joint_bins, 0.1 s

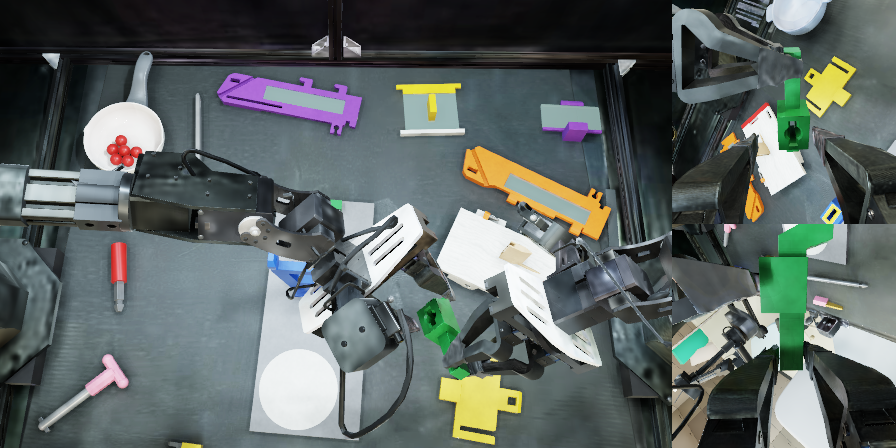R joints 7 -34 45 16 30 96, -85 -134 245, -25 72 -65, -24 -69 -68, 18. L joints 2 13 -3 -26 35 82, -30 -105 240, -25 -71 -66, -49 68 -55, 42. Camera -173 -23 868, 35 2 -94, 2 -100 -1

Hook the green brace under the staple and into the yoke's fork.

128 128 128 128 128 128 0 127 131 126 128 127 128 184
